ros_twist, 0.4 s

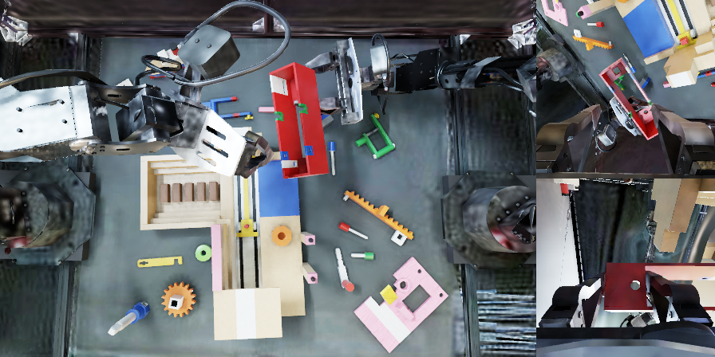R 238 -61 143, -15 98 14, -99 -14 -8, 46. L 100 28 266, 11 -59 -80, 50 73 -47, 61. Camera 0 1 699, 12 0 -99, 1 -100 0

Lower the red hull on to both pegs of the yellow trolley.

right_twist: {linear: {x: 0.000, y: 0.000, z: 0.000}, angular: {x: 0.00, y: 0.00, z: 0.00}}
right_gripper: {position: 0.000}
left_twist: {linear: {x: 0.040, y: -0.040, z: -0.047}, angular: {x: -0.10, y: 0.39, z: 0.58}}
left_gripper: {position: 0.061}
